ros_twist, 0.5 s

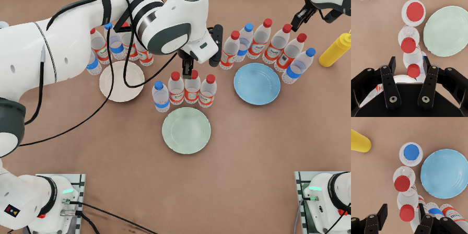R 567 -401 264, 0 1 -100, -64 77 1, 54. L 400 4 259, 0 -2 -100, -99 12 0, 54. Camera -32 37 1048, 31 1 -95, -1 -100 -2

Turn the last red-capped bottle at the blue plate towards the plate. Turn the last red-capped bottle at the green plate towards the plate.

right_twist: {linear: {x: -0.018, y: -0.022, z: -0.004}, angular: {x: 0.01, y: -0.01, z: 0.00}}
right_gripper: {position: 0.054}
left_twist: {linear: {x: -0.001, y: -0.028, z: -0.005}, angular: {x: 0.00, y: 0.00, z: 0.04}}
left_gripper: {position: 0.054}
